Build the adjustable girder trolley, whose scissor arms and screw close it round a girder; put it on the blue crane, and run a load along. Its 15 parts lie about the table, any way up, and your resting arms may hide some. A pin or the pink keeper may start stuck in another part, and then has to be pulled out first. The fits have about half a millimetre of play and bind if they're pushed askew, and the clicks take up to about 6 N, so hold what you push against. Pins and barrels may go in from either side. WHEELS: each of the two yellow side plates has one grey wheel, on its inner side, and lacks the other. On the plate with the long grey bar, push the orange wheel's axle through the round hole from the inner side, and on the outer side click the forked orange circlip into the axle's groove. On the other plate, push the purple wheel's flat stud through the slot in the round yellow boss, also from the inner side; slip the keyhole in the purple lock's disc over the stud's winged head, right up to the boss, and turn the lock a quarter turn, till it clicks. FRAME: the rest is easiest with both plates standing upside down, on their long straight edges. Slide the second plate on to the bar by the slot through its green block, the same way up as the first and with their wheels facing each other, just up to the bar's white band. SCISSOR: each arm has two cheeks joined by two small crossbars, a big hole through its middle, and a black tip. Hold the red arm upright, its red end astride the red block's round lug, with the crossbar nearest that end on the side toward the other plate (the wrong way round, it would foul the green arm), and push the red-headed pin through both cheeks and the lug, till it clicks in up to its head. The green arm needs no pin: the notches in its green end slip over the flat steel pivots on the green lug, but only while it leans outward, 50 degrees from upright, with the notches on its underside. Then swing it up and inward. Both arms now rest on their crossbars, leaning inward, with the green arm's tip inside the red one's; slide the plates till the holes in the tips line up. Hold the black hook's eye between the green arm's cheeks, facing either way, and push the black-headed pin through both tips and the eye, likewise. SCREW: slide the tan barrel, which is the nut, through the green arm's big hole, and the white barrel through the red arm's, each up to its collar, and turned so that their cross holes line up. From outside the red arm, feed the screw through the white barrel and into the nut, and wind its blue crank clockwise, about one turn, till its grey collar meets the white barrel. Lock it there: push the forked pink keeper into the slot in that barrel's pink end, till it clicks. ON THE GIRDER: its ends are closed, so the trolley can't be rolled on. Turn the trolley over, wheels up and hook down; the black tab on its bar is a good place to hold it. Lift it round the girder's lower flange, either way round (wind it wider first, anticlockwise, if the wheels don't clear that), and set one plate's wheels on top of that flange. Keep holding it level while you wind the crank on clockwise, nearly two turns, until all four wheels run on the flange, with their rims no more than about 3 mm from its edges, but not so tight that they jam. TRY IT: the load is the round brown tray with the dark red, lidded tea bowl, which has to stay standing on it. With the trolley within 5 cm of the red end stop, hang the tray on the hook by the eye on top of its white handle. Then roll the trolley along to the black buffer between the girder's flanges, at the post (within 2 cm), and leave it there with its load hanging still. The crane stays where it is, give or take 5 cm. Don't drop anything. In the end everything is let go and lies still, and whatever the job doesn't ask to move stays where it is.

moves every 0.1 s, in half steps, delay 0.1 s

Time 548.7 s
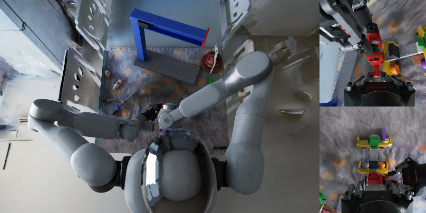C572 R506775335502591541400500503046e576661335 L497790348549562561500570429014e380697306

hold
hold
hold
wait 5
R496500502500500500517 L500498500500500500514
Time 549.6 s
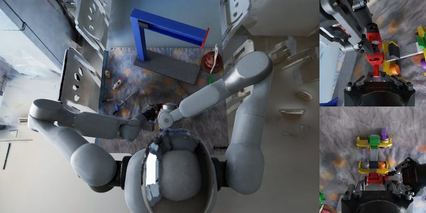C572 R506775335502591541400500503046e576661335 L497790348549562561500570429014e380697306

R496500502500500500517 L500498500500500500512
R498500502502500500514 L500500500500500500509
R510502502 L488508507
R514504499 L486510507
